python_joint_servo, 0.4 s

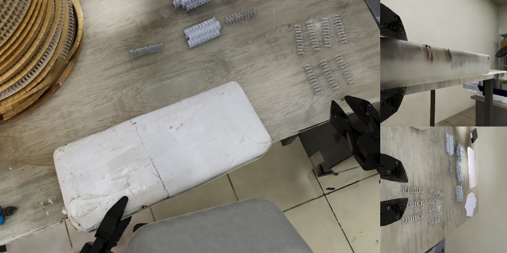R joints 24 -20 -29 -151 -27 62 22, 416 -290 89, 84 27 -47, 31 -95 0, 27. L joints 71 19 10 -131 -84 -16 35, 211 172 42, 89 -47 0, 0 0 -100, 72. Camera 143 4 869, 27 4 -96, 1 -100 -4
right.servo_j([0.418, -0.356, -0.509, -2.641, -0.472, 1.084, 0.382])
right.gripper.move(0.027)
left.servo_j([1.242, 0.332, 0.170, -2.287, -1.470, -0.287, 0.613])
left.gripper.move(0.072)

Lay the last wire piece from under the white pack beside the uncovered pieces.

right.servo_j([0.427, -0.373, -0.513, -2.636, -0.511, 1.071, 0.350])
right.gripper.move(0.028)
left.servo_j([1.213, 0.355, 0.126, -2.241, -1.493, -0.229, 0.659])
left.gripper.move(0.087)
